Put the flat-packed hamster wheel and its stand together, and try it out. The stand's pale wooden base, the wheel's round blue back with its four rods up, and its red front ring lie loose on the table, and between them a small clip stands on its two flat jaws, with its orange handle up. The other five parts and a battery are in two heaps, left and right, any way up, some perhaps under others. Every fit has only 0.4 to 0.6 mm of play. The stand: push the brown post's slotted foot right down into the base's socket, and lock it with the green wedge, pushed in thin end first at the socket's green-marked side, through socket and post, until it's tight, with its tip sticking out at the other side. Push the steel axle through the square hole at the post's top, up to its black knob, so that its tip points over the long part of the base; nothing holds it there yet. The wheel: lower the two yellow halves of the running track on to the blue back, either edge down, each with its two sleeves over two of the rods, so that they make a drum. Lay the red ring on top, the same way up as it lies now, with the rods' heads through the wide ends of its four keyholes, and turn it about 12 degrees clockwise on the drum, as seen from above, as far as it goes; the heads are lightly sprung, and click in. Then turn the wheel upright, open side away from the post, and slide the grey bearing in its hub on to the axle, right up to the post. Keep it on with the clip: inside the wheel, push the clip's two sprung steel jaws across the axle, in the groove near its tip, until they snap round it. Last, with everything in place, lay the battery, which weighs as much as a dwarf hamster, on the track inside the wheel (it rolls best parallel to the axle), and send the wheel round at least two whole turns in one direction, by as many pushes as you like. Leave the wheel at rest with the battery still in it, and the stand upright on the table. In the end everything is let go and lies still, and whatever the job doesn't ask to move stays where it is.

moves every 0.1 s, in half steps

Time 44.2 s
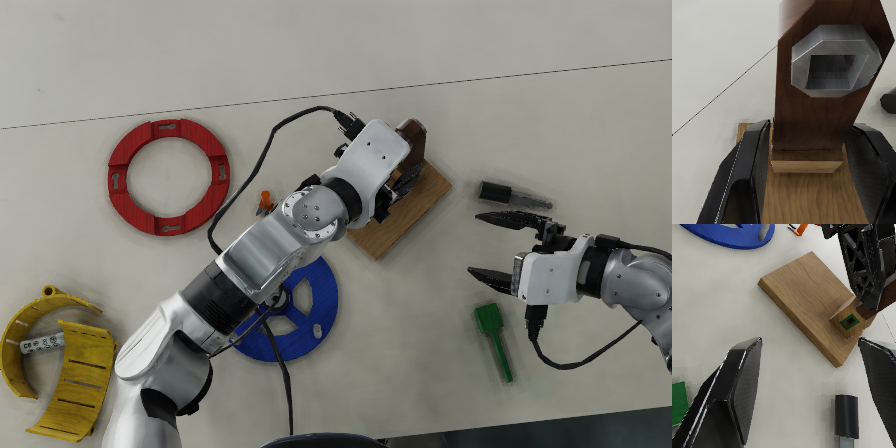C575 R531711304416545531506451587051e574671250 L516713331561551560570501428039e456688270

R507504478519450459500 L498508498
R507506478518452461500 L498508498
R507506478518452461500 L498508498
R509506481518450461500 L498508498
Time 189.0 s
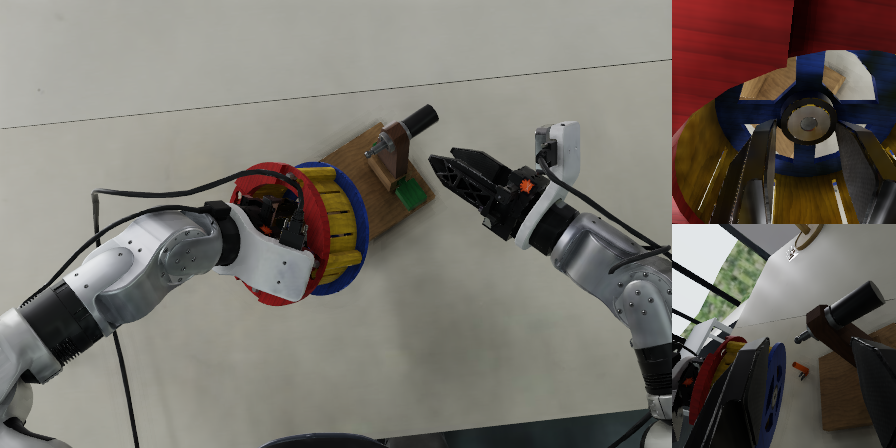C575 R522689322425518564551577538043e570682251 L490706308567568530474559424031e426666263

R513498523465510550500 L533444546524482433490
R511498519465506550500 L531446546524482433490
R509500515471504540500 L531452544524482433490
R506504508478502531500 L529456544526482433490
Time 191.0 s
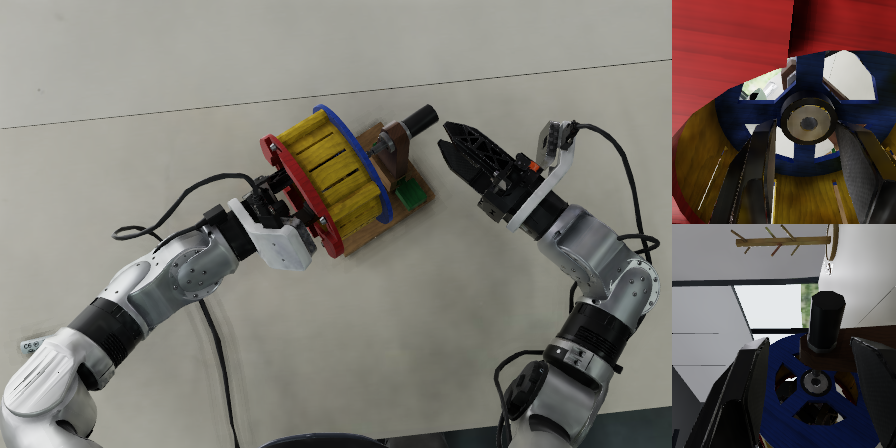C575 R523696329426500568500600500043e547699261 L499699321583502555538571440032e433685262

hold
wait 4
R483512515500498500500 L504500502
R466522530502494502500 L506500504502498502490
R460528536 L508500506
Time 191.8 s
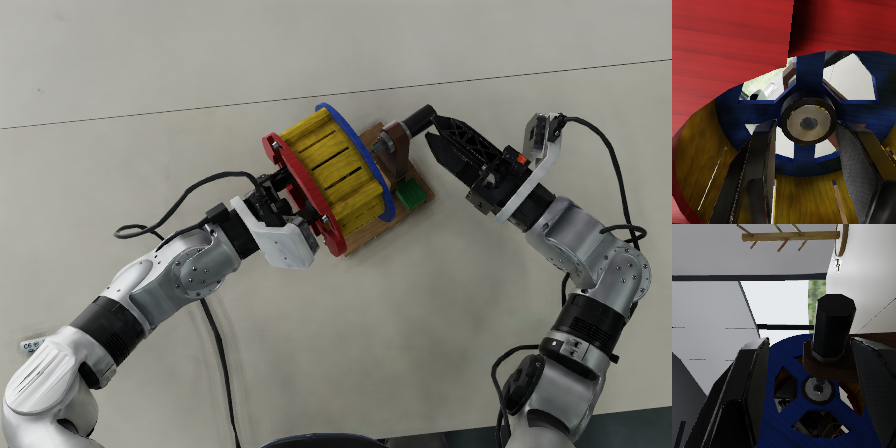C575 R519696332424496565497600502043e547698263 L499698321583502556538571441032e433685262

R468524530496498496500 L508502506
R481512521 L508502502
R487506513 L502504502
R494502508 L500504500
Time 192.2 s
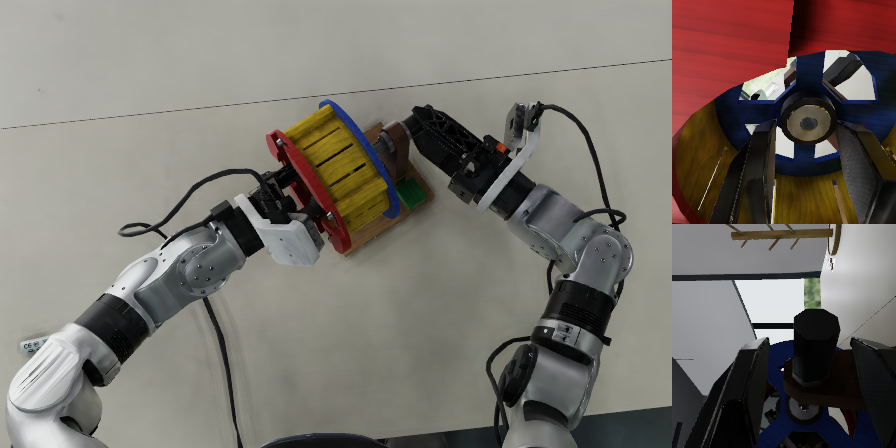C575 R515699335424498565498600501043e546696265 L500698322583502556539571441032e434685263

R496500504
R498500504500500498460
R498500504500500498460
R500500502500500498471
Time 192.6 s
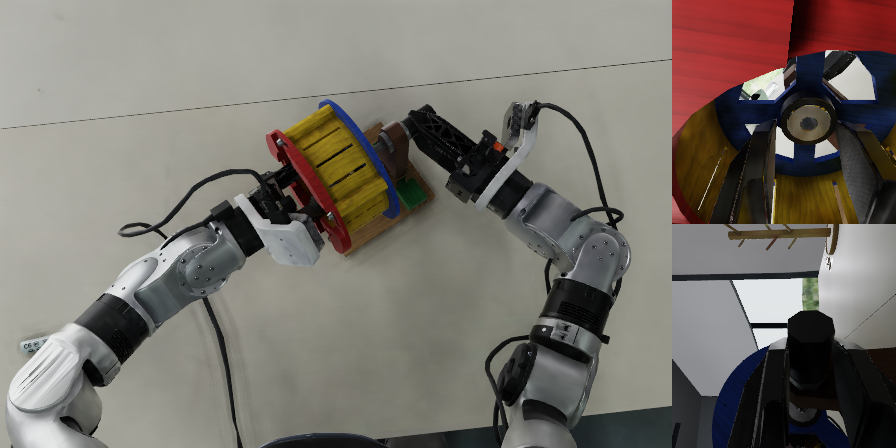C575 R515699335424499565499600500020e545696266 L500698322583502556538571441032e434685263

R500496502500500500481
R500496500500500500481
R502496500500500500481
R502498500
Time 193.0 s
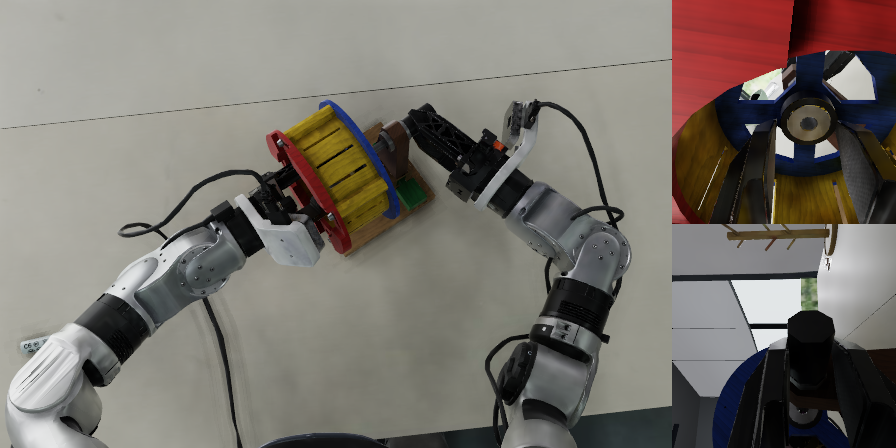C575 R515699335424500565500600500020e545696266 L500698322583502556538571441032e434685263

hold
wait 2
R498498498 L502500502498498498490
R496500496 L506500504
R496500496 L508500506
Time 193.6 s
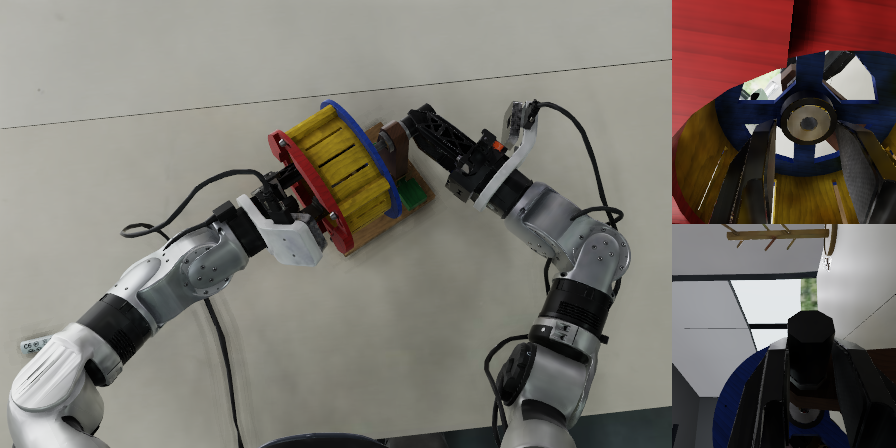C575 R515699335424500565500600500020e545696265 L501698322583502556539571441032e434685263

L510500507
L507500508
R498500498 L507498508
R496500496 L510496507
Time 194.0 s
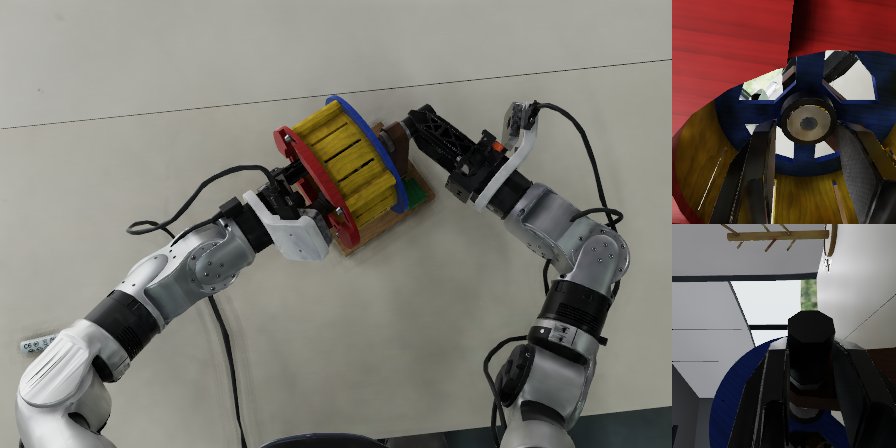C575 R515699335424500565500600500020e545696265 L503698323582502557539571441032e436685264

L510500507
L506500504
hold
hold
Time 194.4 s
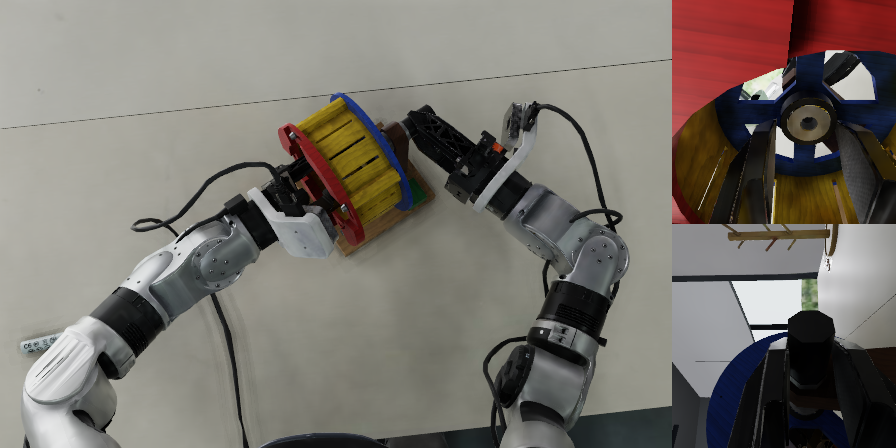C575 R515699335424500566500600500020e545697265 L504698324582502557539571441032e437686265

hold
R498500498 L506500502500500498490
R496500498 L512500507502502498490
R496500498 L513500509
R496498498 L511500509
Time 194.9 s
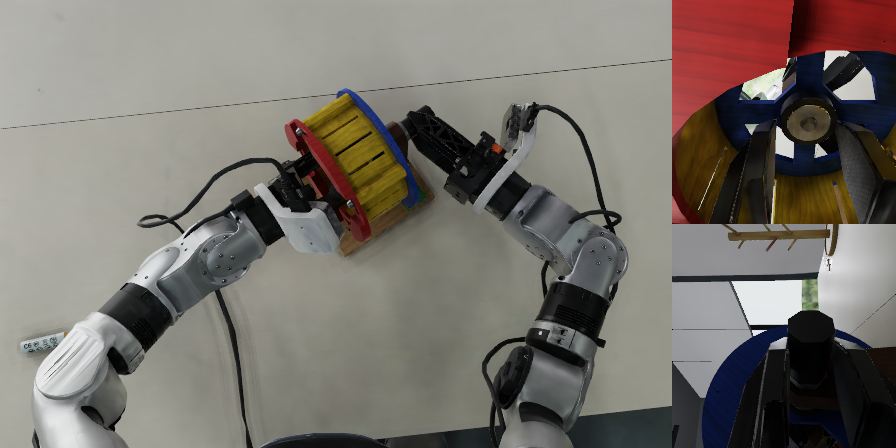C575 R514699335425500566499600500020e544697265 L505698325582500557540571441032e439686266

L510500507
L510500507
L506500504
L504500502
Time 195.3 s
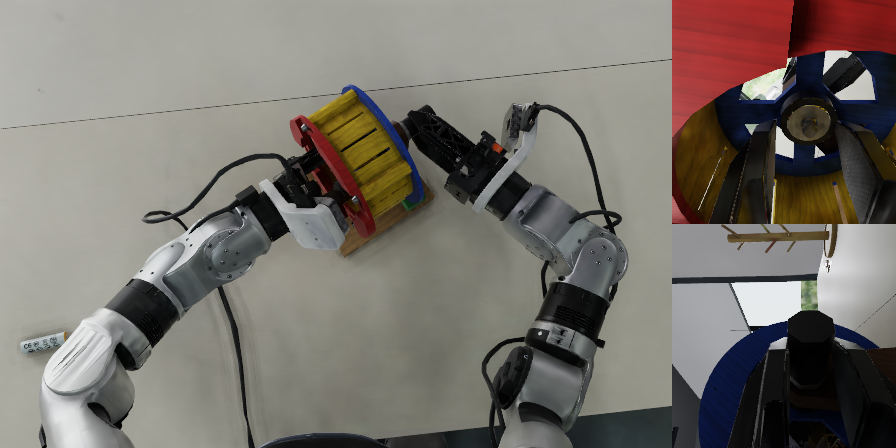C575 R515699335425500566500600500020e544697265 L506698326583500556540571441032e440686267

R496500498
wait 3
L502500500500500500520
L502500500500500500520
L502500500500500500516
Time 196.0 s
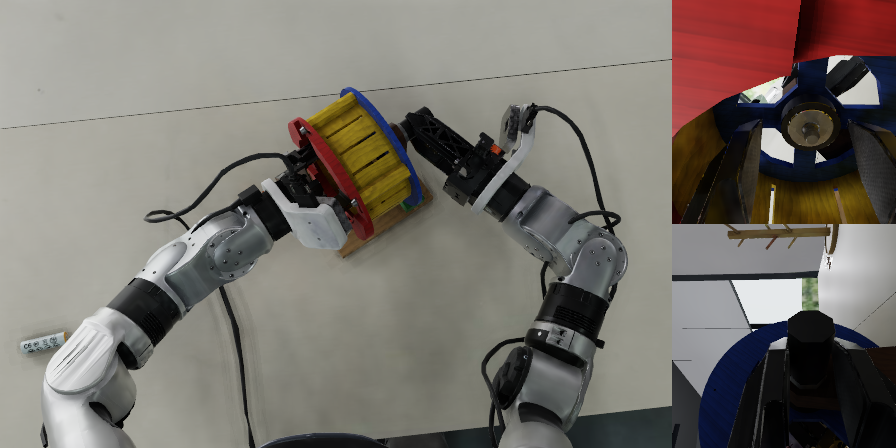C575 R514699334424500565499600500020e544697265 L507698326583500556540571442048e441686267

hold
hold
hold
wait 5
L485500491
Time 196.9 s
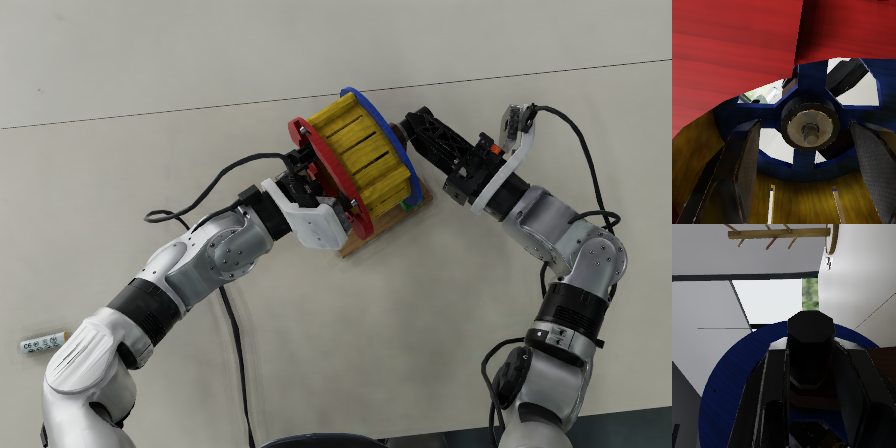C575 R514699334424499565499600500020e544697265 L507698326583500556539571442050e440686266

L471502482
L464502474
L464504474
L464502472500502500500
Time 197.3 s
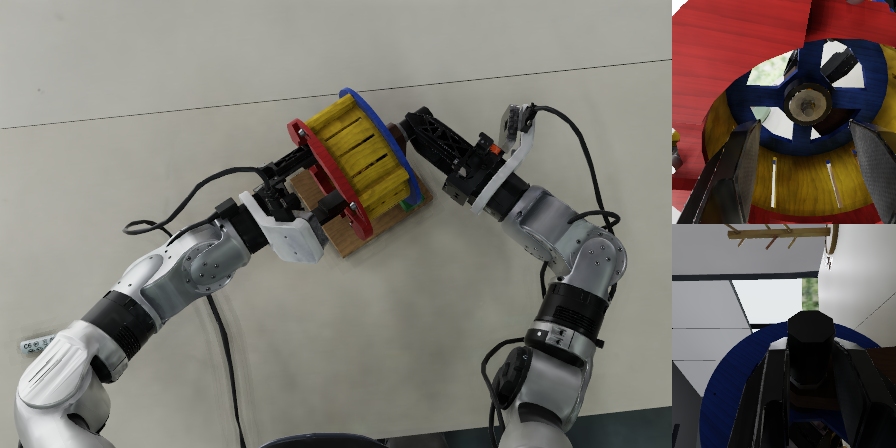C575 R514699334424499565499600500020e544697265 L501698322583500556539571442050e434685263

L464502472
L462502474502502502500
L462504474
L463510478509512521500
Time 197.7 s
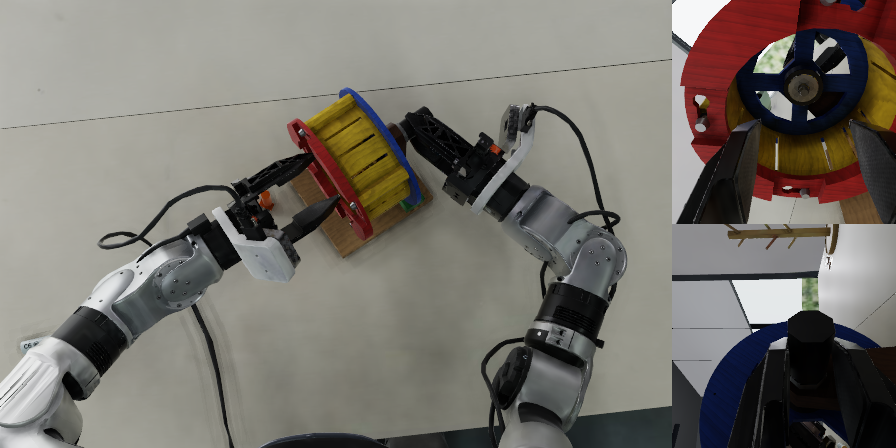C575 R514699334424499565499600500020e544697265 L494698318584501554536573442050e429683260

L467514484516522537500
L472520492523528549488
L476526495523528553488
L476530497523528555489
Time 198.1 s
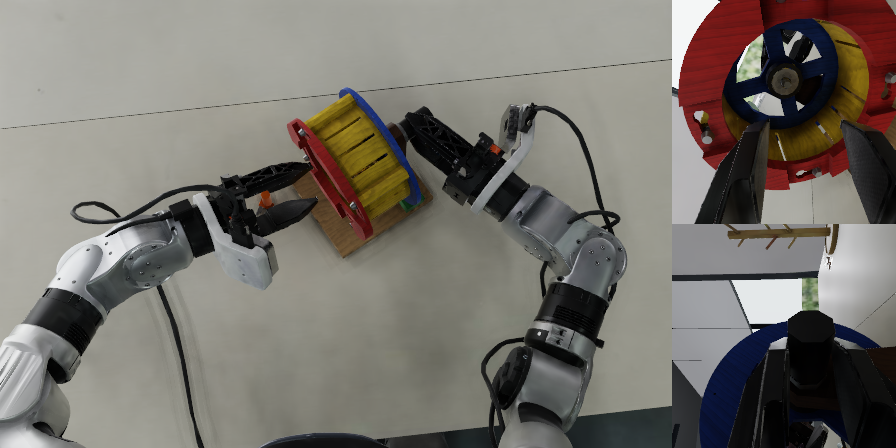C575 R514699334424499565499600500020e544697265 L491699316590518540505587451038e429678262

L474530498521526555495
L474530500521526555500
L476530501521528553500
L476530501523528553500
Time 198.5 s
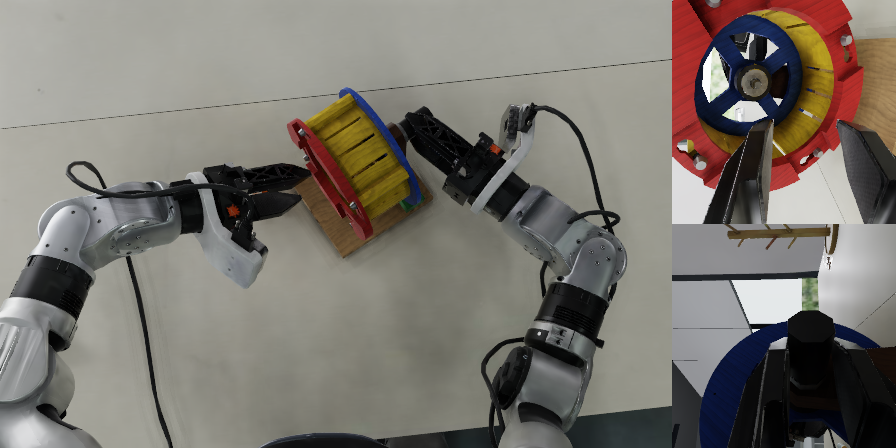C575 R514699334424500565499600500020e544697265 L489702316587541528468589468035e431672267

L472532500521526553500
L470530500521526555500
L470530502523526555500
L470530502523526555500
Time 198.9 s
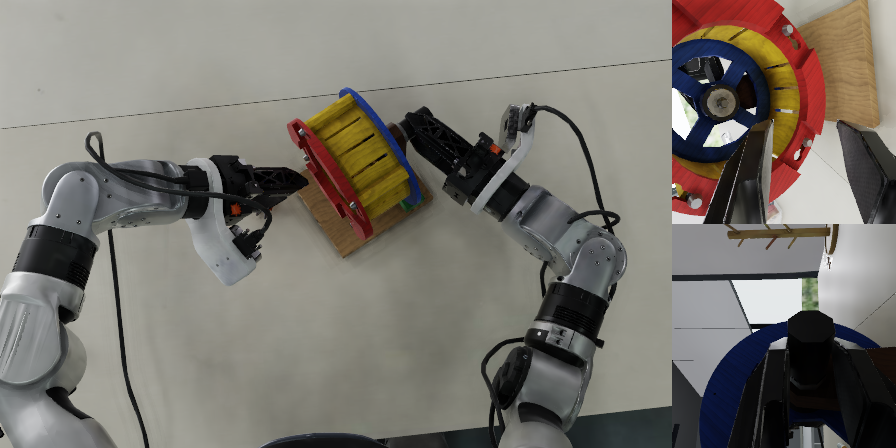C575 R514699334424500565499600500020e544697265 L486705316574564521437577490035e435667271

L470530504523526555500
L470526504523526553500
L468526506523526553500
L468524506523526553500
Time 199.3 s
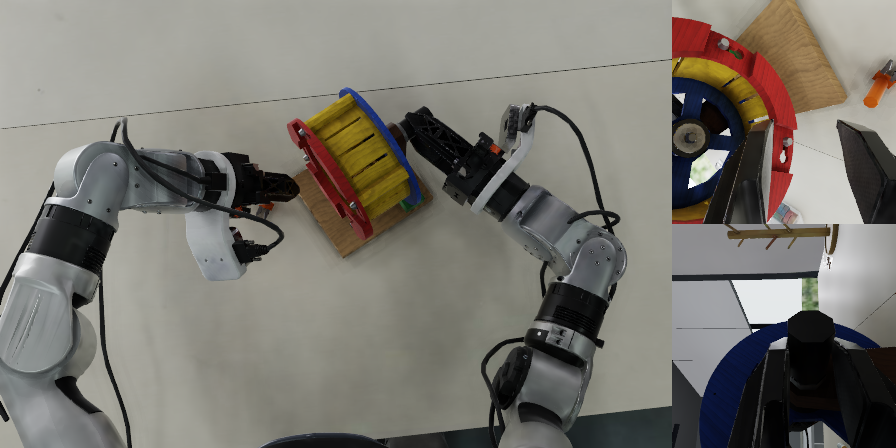C575 R514699334424500565499600500020e544697265 L482709317555581520416553514035e439662273

L470522504525526556500
L470522504525526556500
L472520506525526554500
L471518510523522549500
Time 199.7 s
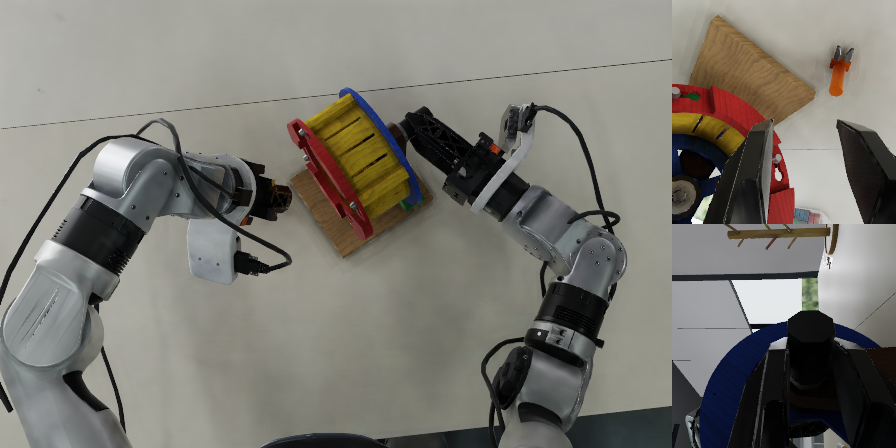C575 R514699334424500565499600500020e544697265 L478712317531592524409522536035e441658274

L473516508521520543500
L477510509516514533500
L482508507513510525500
L486504507507504514500
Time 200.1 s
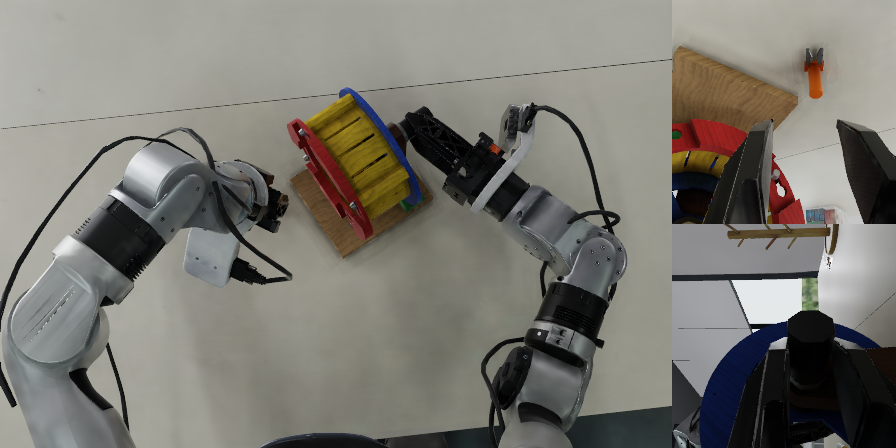C575 R514699334424500565499600500020e544697265 L477713317518594529412503547035e443657275

L488502505504500506500
L490500505
L492502506
L490500507
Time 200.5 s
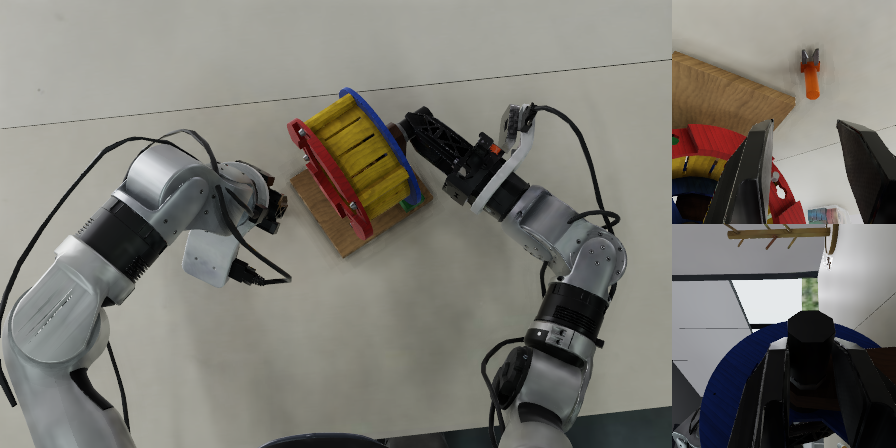C575 R514699334424500565499600500020e544697265 L476713317517594530412501548035e443657275

L490500507
L492500506
L494500504
hold
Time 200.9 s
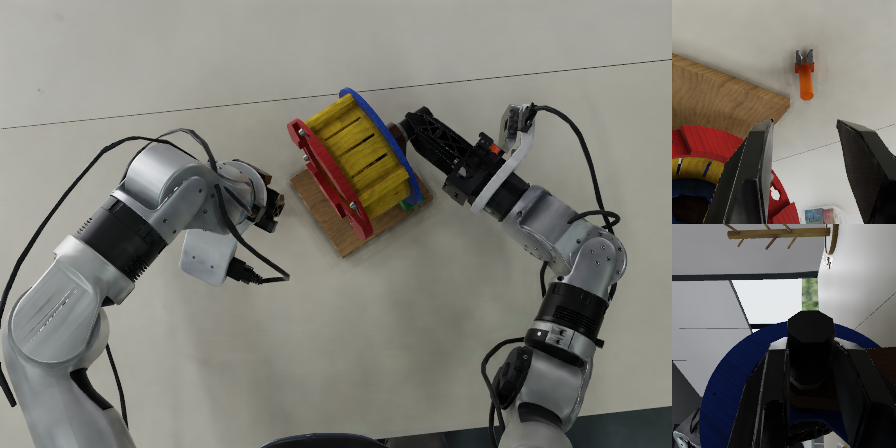C575 R514699334424500565499600500020e544697265 L475714318516594531412500547035e443658275

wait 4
L502524508500492500500
L503546516500484500500
L503556518500484500500
L501552516500486500500
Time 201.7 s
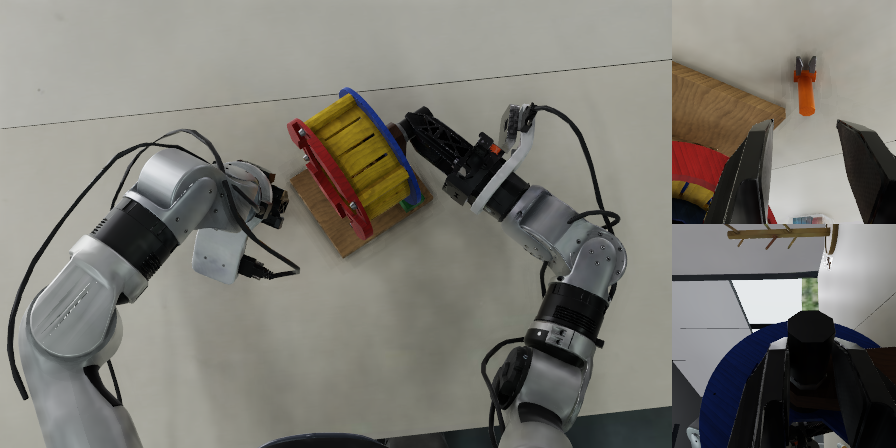C575 R514699334424500565499600500020e544697265 L476720320514594532408500540035e445661276

L501544514500492502500
L501540510
L500530506
L498522502
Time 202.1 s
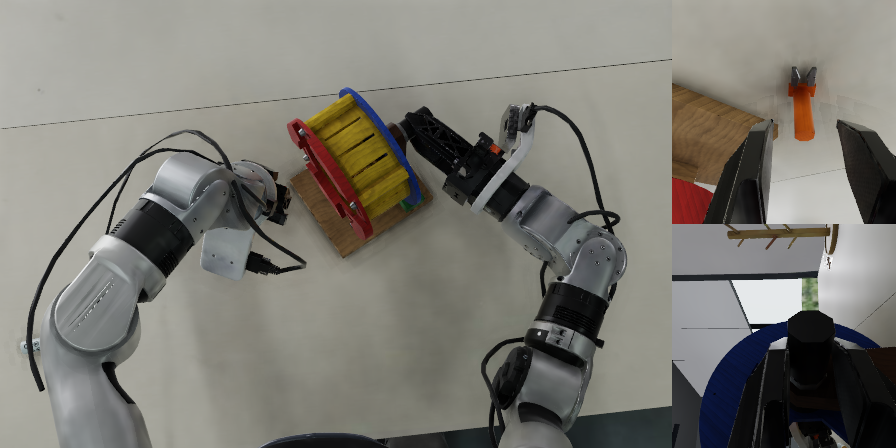C575 R514699334424500565499600500020e544697265 L476726322512594533407499538035e448664277

L500512498
L500510496
L500508494498502500465
L502508494498502500465
